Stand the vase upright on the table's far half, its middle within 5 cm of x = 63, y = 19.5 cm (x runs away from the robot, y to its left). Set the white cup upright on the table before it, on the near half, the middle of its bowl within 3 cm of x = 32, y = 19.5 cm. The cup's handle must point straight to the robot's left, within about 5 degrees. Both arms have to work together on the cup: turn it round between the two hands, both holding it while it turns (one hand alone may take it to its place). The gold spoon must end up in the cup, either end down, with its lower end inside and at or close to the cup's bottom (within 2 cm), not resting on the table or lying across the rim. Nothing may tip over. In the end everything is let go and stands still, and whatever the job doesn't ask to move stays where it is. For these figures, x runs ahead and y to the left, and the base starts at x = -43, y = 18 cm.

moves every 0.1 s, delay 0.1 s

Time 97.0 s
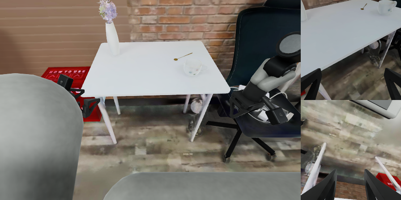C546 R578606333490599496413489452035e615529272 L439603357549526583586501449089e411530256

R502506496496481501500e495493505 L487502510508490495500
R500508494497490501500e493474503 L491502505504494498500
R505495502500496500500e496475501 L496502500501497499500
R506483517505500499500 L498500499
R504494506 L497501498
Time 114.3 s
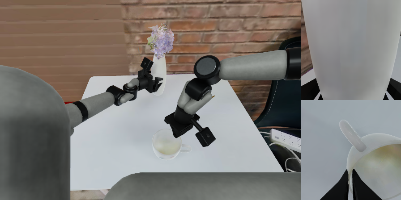C546 R522619316489599492422486439005e591527292 L513609393576518562563500422058e439566291

hold
hold
hold
hold
R500502500 L499503500
R500506500 L499506500
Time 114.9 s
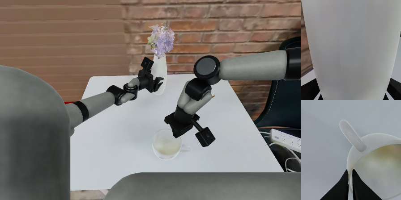C546 R522619316489599492422486439005e591527293 L513608393577517562563500422058e439566291

R500506500 L499509500
R500505500 L499509500
R500503499 L500506500
R499502499 L499503501
L499501501500500500529
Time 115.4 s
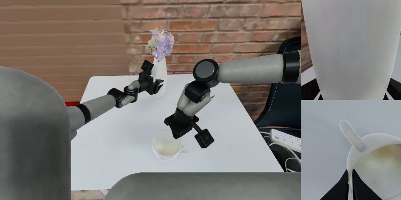C546 R522621317489599492422486439005e591529293 L513611393577517562563500422058e440568291

L499501501500500500529
L499501500499500500525
L498507498498500502506
L497508498
L498505499
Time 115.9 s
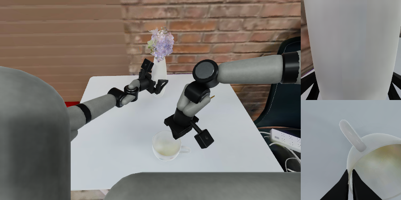C546 R522622316489599492422486439005e591529293 L514610394577515562563500422085e440568291

L498504499
L490501491
L481498484
L463493472499500501500
L451491463499500502500
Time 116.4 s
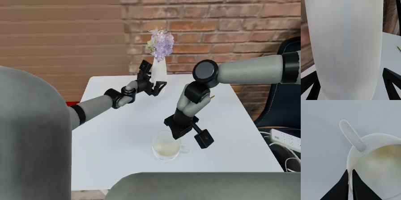C546 R522622316489599492422486439005e591529293 L510609389578517560561500421085e435565288

L452494454495507510492
L458497450491514518492
L467491451491519522486
L472483458494520523491
L474485459496520524486
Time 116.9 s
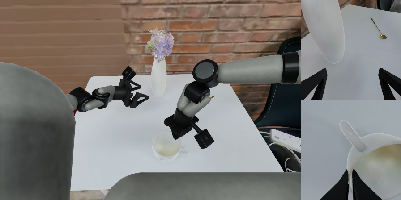C546 R522622316489599492422486439005e591529293 L492608364582542540543502410070e419545275

L476490455496520525492
L475490455498520525486
L475488456501520525491
L478490456503520525487
L481491456503520524493
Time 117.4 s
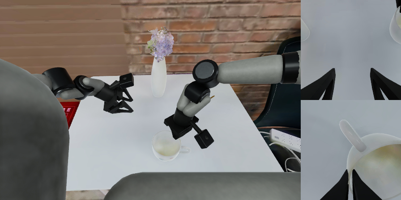C546 R522622316489599492422486439005e591529293 L480606338561579508501509400047e415524264

L489492457505521523489
L494493459507522522493
L505496461508524519491
L512498464509525517500
L529502467509527513500
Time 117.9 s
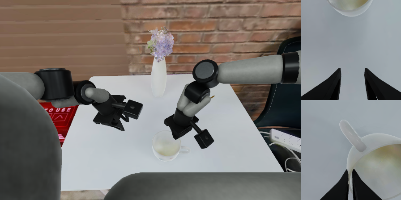C546 R522622316489599492422486439005e591529293 L480606316530595499457513411030e416516257

L541504471508529510500
L550508475507528508500
L555510477507526507500e517509544
L544510486505517504500e520506542
L534507498504509501500
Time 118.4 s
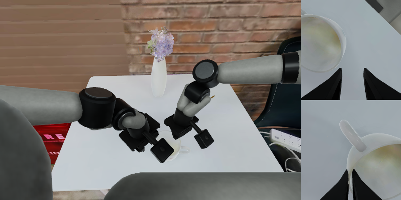C546 R522622316489599492422486439005e591529293 L501613300516599497422511439030e419519267

L514503509504501500500
L506501503
L502499502
L501499502
L501499501
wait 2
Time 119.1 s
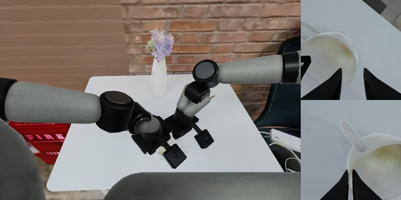C546 R522622316489599492422486439005e591529293 L504613303515599502421513440030e423521274

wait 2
L499505500
L498511499
L496515497
L498516496
L501516498e507502511
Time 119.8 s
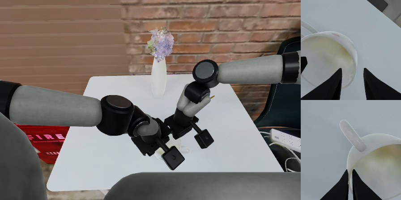C546 R522622316489599492422486439005e591529293 L504617303516599503421514440030e423522275

L502514497e508501511
L501506499499501501470
L500498505501500501470
L498498504500500501483
R502500501 L497498503500500501492
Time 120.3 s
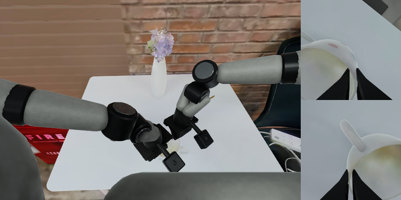C546 R521622316488599491422485439005e591529293 L505622302516599501421514440009e425524278

L497498502500500501492
L497498502500500501492
R502500499500504500496 L496498503500504501492
R503499498500508500496 L496498504500509500492
R506500496500515499496 L497498505500515500492
R508500494500519499496 L497497507501519500492
